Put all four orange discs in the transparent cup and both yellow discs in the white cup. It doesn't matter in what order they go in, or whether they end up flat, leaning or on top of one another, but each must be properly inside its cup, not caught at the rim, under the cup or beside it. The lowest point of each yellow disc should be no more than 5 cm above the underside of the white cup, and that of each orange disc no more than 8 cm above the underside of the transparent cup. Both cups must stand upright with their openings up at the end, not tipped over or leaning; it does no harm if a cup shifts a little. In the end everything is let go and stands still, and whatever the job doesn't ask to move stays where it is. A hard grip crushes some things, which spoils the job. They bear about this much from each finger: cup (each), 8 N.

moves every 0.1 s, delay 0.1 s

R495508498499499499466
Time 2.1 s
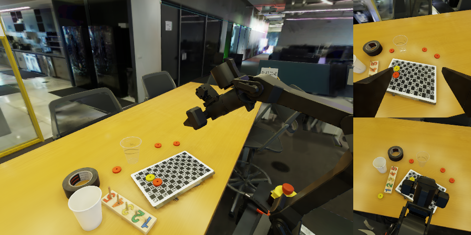C525 R514569386441563550566503575086

R491515497498497498466
R481532494495494493481
R475543492492493489500
R468555489489491484500
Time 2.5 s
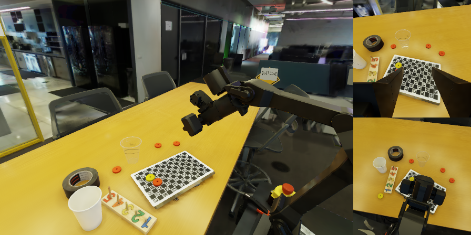C525 R507580383443571541561503579054

R467559489488491482500
R466560488488491480500
R466559488488492480500
R469554489490493482500
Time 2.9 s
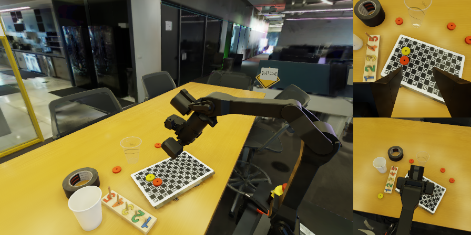C525 R495604378461590522552501585052

R471550490492493485500
R478535493496495491500
R485524496498497495500
R493511499
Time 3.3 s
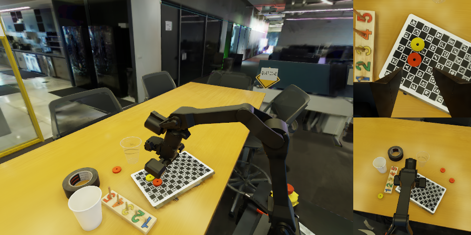C525 R487620374474596513546500589052

R497503500
hold
hold
hold
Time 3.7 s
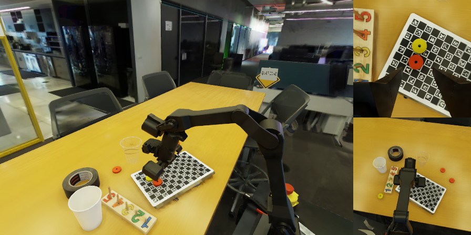C525 R487621374475596512546500589052

hold
R499506501
R498512501
R497521501
R496524501
R496521501
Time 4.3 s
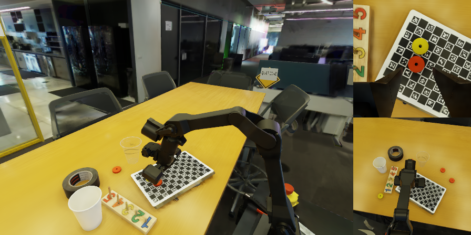C525 R486627374475596513545500589052

R497517501
R498511501
R499508501
R500504500500500500469
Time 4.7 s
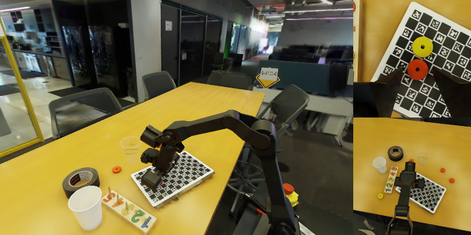C525 R485632375475596512545500589052

R500502500500500500469
R501501500500500500483
R501501500500500500490
R501501500500500499490
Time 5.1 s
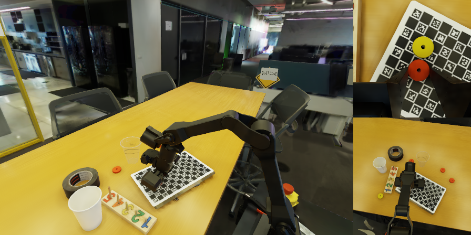C525 R485633375474596513545500589032

R500500499500500499490
hold
hold
hold
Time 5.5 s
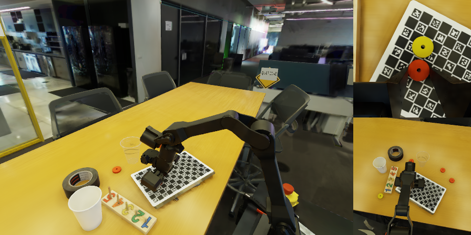C525 R485633375475596513545500589032

R501493500
R502485499
R500470503501501503490
R496459507503502506490
R486453519505503510490
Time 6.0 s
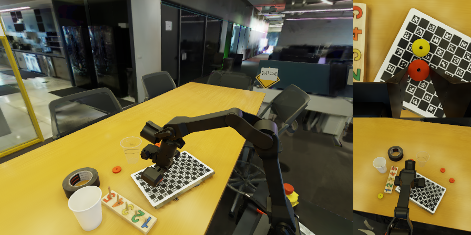C525 R484623376472595514546500589032

R477452529507503512490
R468456538508504514490
R464464541508504515490
R461472543509504515490
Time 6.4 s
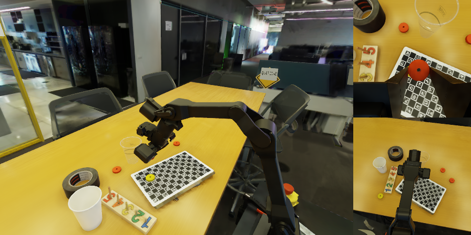C525 R471607390456586525551500586032

R459476545509504515490
R462485542507503512490
R466491538506503509490
R478500526504502505490
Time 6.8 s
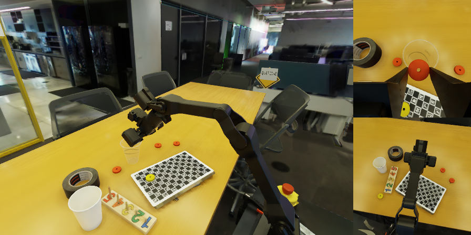C525 R455601407444575536555501584032

R486506515502501504490
R494505506
R498501502
hold
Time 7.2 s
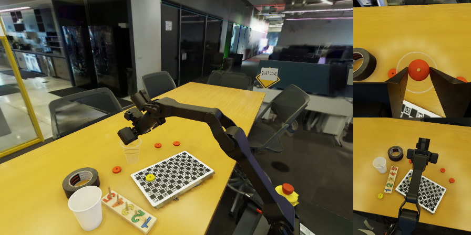C525 R452603411442572538555501583032

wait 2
R497508503500500499490
R494517505
R491523507499500498490
R490524507
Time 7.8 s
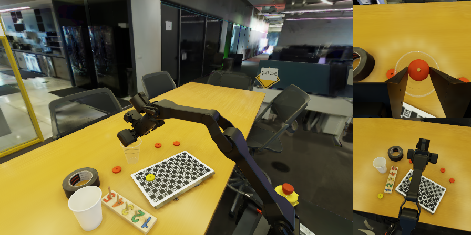C525 R449608412443573537555501583032

R492517506500500499514
R494511503500500500511
R497505502500500500507
R499502501
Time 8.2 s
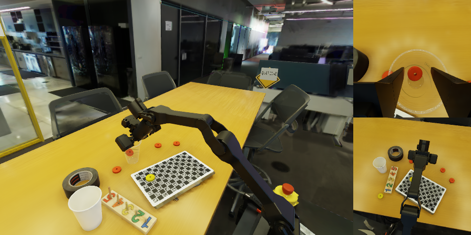C525 R447613414443574537555501583040

hold
hold
hold
hold
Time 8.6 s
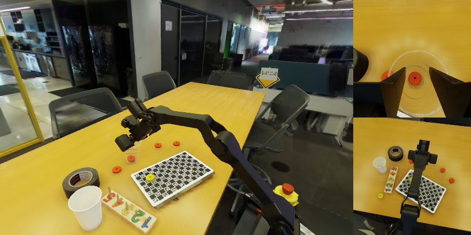C525 R447613414443574537555501583040

hold
hold
R505492497
R508484493
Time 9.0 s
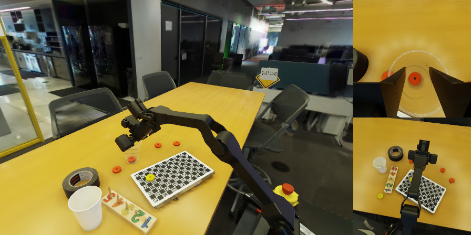C525 R448613414444574537555501583040

R512475479501502502512
R514470466503503503512
R508480451504504505500
R502490444504504506500
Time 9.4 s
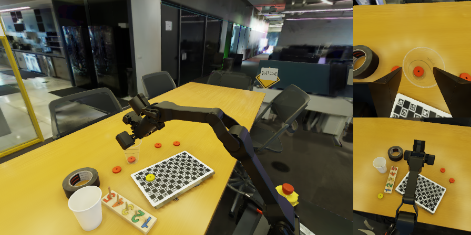C525 R452602402442570541557499582054

R491514454504506507500
R484530467504507507500
R479544490504509506500
R476550504504511506500
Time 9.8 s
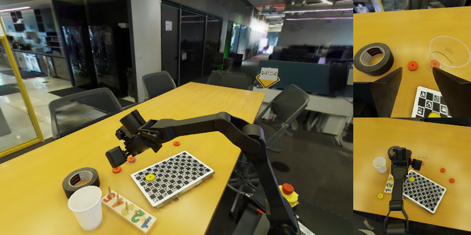C525 R446612387440562550564500577053

R481539511503509504500
R487527510501506503500
R494510505
R498503502
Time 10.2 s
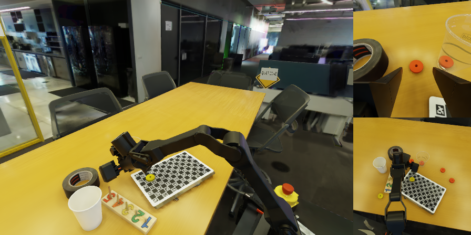C525 R441624391442558557571501570053

hold
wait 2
R497505503
R495511506
R492517510
